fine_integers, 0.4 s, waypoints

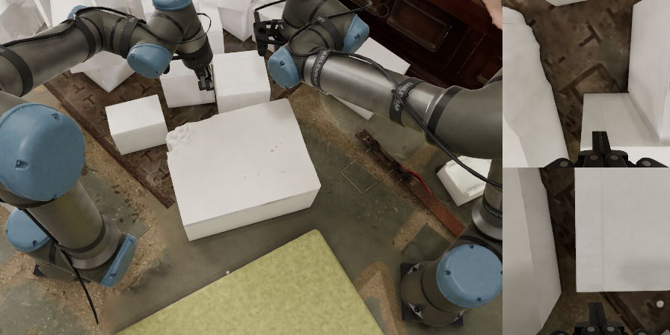R 483 -19 165, -5 17 -99, 97 26 0, 0. L 437 154 166, 4 -17 -98, 97 26 -1, 0. Camera -253 -13 1106, 44 3 -90, 11 -99 2
48328,-1935,16482,-18292,-23775,-1552,0,43652,15383,16583,18245,23801,-1690,33

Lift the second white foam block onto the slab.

47929,-1492,13648,-18305,-23765,-1559,0,43486,14692,13834,18238,23806,-1727,0
